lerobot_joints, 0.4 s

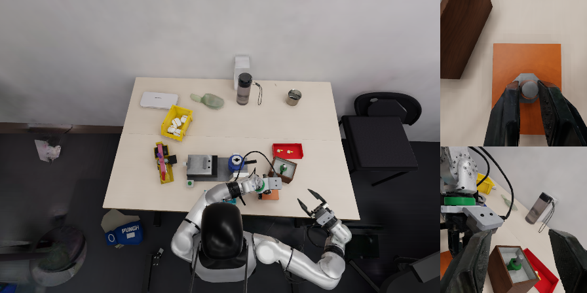R joints 64 -73 -33 6 94 -66 71, 164 -310 230, 79 62 2, 53 -70 48, 49. L joints -104 -14 -73 49 -57 49 -28, 228 -219 59, -3 -57 -82, -100 5 0, 16. Camera 2 0 1058, 41 0 -91, -4 -100 -2
{"right_j1.pos": 63.5, "right_j2.pos": -73.4, "right_j3.pos": -33.4, "right_j4.pos": 5.6, "right_j5.pos": 93.7, "right_j6.pos": -65.7, "right_j7.pos": 70.7, "right_grip.pos": 60, "left_j1.pos": -104.2, "left_j2.pos": -13.8, "left_j3.pos": -72.7, "left_j4.pos": 48.8, "left_j5.pos": -57.1, "left_j6.pos": 48.9, "left_j7.pos": -28.5, "left_grip.pos": 20}

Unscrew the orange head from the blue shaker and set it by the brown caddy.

{"right_j1.pos": 63.5, "right_j2.pos": -73.4, "right_j3.pos": -33.4, "right_j4.pos": 5.6, "right_j5.pos": 93.7, "right_j6.pos": -65.7, "right_j7.pos": 70.7, "right_grip.pos": 61, "left_j1.pos": -102.4, "left_j2.pos": -14.7, "left_j3.pos": -73.6, "left_j4.pos": 50.0, "left_j5.pos": -56.3, "left_j6.pos": 47.3, "left_j7.pos": -27.9, "left_grip.pos": 1}
